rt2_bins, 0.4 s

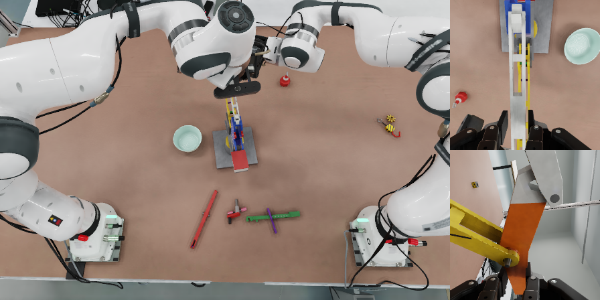R 605 52 326, 37 93 -7, 11 3 99, 26. L 398 16 350, 27 4 -96, -18 98 -1, 29. Camera -124 9 1060, 38 3 -93, 2 -100 -3

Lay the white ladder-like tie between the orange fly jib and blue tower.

0 128 128 128 128 128 128 254 127 127 130 128 130 128 174
